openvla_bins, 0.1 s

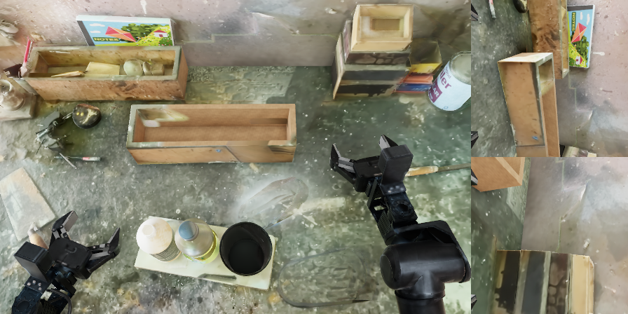R 268 -38 842, -17 -75 63, 98 -18 5, 103. L -286 129 797, 35 -73 59, 93 29 -21, 103. Camera 891, -4 -39 -92

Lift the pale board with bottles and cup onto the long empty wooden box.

127 138 125 128 125 125 236 130 131 128 129 131 133 234
